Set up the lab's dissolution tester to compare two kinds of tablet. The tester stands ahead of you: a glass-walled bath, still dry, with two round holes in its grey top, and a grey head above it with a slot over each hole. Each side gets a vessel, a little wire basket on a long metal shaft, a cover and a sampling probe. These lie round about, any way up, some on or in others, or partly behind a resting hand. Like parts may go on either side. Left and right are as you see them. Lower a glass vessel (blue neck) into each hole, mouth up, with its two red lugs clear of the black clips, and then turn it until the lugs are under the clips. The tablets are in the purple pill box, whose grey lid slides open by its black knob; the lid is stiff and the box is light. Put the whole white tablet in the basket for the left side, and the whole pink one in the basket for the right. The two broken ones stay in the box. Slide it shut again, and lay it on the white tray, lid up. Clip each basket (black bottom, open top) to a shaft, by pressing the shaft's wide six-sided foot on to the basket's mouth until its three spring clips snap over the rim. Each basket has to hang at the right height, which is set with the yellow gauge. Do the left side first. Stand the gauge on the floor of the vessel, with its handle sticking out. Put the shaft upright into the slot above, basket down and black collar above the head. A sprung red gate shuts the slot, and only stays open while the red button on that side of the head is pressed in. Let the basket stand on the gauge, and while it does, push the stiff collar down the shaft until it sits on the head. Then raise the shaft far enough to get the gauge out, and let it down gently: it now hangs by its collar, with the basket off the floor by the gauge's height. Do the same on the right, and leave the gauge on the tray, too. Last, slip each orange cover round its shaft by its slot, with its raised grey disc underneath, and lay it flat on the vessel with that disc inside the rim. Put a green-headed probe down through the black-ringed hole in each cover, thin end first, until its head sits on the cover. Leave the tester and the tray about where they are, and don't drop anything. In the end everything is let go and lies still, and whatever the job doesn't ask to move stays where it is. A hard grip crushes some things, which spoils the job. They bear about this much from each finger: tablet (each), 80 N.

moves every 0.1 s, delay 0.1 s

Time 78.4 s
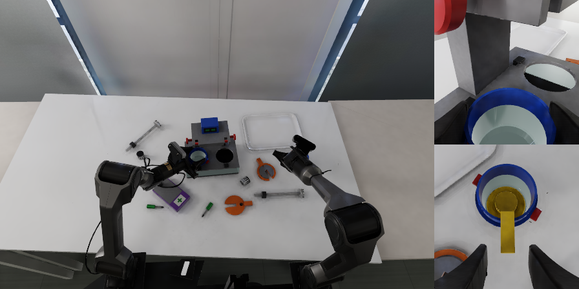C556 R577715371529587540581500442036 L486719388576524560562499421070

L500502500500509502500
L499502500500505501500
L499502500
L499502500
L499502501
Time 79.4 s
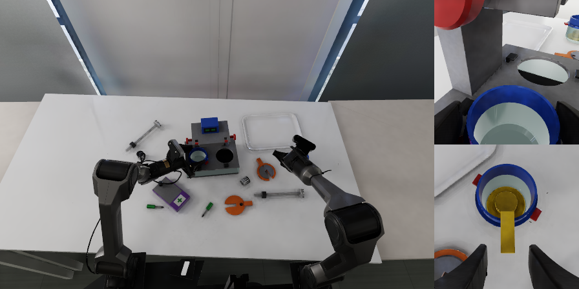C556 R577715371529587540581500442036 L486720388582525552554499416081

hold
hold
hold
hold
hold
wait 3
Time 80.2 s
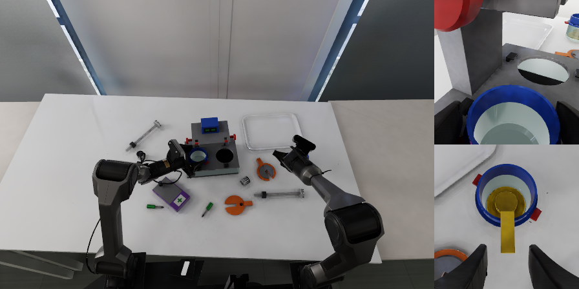C556 R577715371529587540581500442036 L486720388581526552554500416081

L501499499500495500500
L501499499499489500500
L500499500499484500500
L500498502500483500500
L499498503500482500500
L498498503500482500500
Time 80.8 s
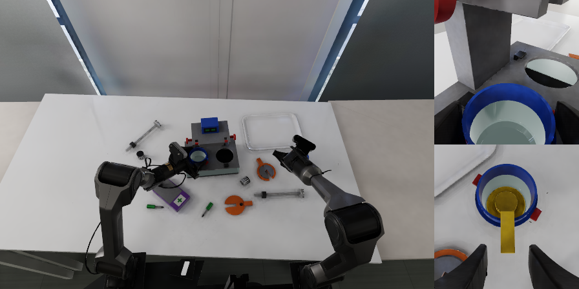C556 R577715371529587540581500442036 L486720388572528564567499425081

L498497503500481500500
L497497503500481500500
L497497503500481500500
L496494505501481499500
L496493505500481498500
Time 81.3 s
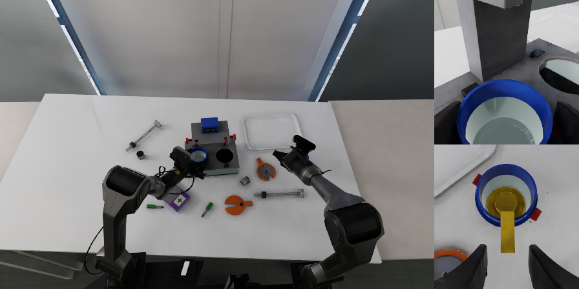C556 R577715371529587540581500442036 L486721388554531578582500443081

L496492504500481498500
L496492504501480498500
L496492504501480498500
L496492505501480498500
L496492505501480498500
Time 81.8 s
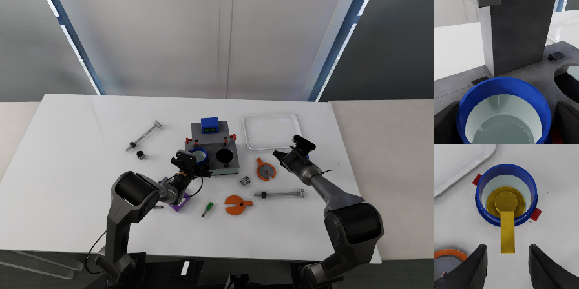C556 R577715371529587540581500442036 L486721388533534588593501464081

L496492505501480499500
L496491505501480499500
L496491506502486498500
L496492506503491498500
L497492506504496498500
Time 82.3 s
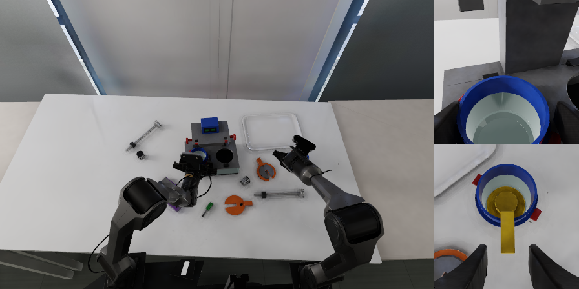C556 R577715371529587540581500442036 L485721387514536592599501485081

L498492506504497499500
L499491506504497499495
L499491506504497498495
L498492505504498499495
L498494504503498499495
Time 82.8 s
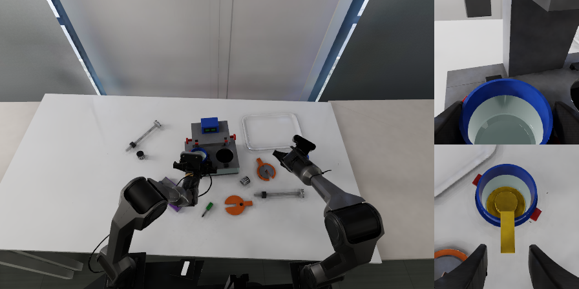C556 R577715371529587540581500442036 L485720388512535593599500487076

L499496502502499499495
L500497501501500500495
L501498501501500500495
hold
hold
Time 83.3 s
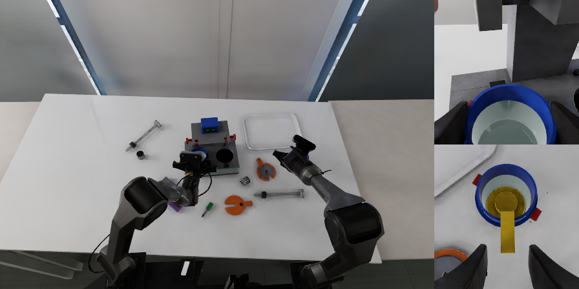C556 R577715371529587540581500442036 L484720389511533594599500489070

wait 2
L500499501500504500500
L499499501500508500500
L501499500500512500500
L502499499500514500500
L502499499500515500500
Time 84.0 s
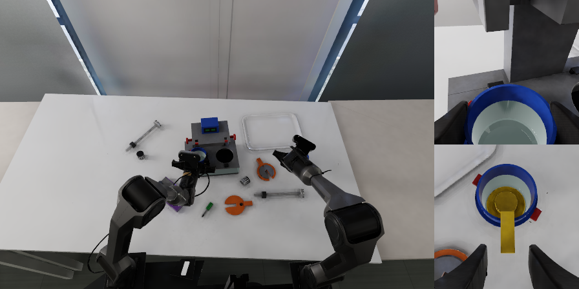C556 R577715371529587540581500442036 L484720389518533593598500481070

L502499499500515500500
L502499499500515500500
L502499499500514501500
L502498498500514501500
L501499498500514501500
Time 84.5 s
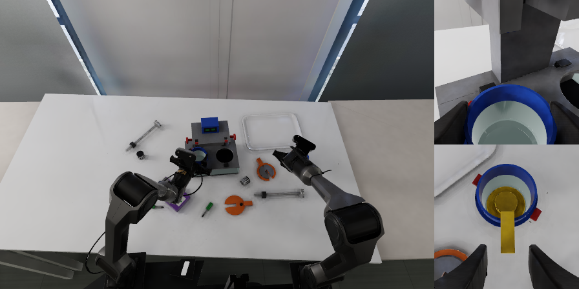C556 R577715371529587540581500442036 L485720389535533588593500463070

L501499498500514500500
L501499498500514500500
L501499498500514500500
L501499498500513500500
L501499498500513500500
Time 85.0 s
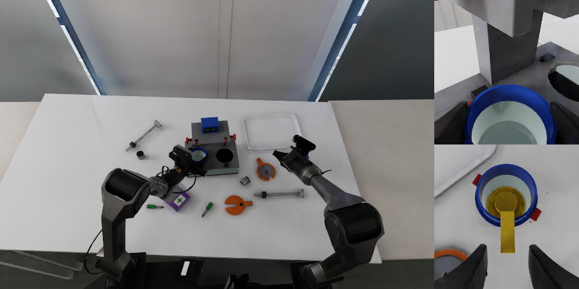C556 R577715371529587540581500442036 L485720389551533580584501446070

L501499498500513500500
L501499498500513500500
L501499498500514500500
L501499498500514500500
L500499498499513500500
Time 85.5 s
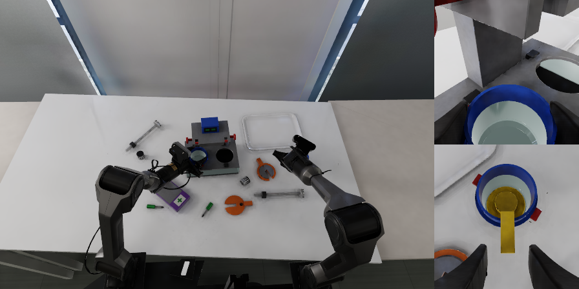C556 R577715371529587540581500442036 L486719389564533569573501432070

L501499498499513500500
L501499498500513500500
L500499498500509499500
L500499498500505499500
hold
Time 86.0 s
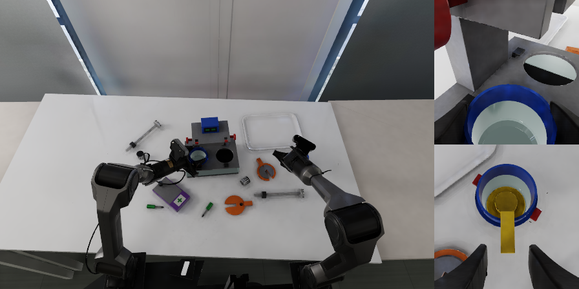C556 R577715371529587540581500442036 L486720388574534558561501421070

hold
hold
hold
L499499500500500499512
L499499500500500499512
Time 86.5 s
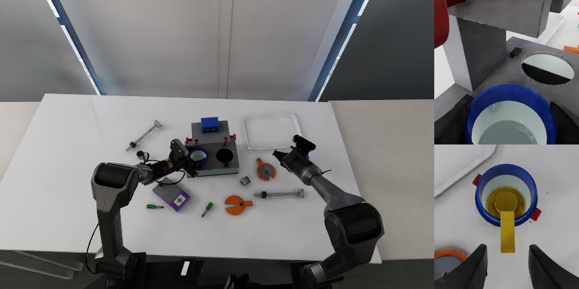C556 R577715371529587540581500442036 L486719388575533557560501420072

L499500500500500500507
L498502500
L498503500
L498503500
L499502500
L499503500
L499502500
hold
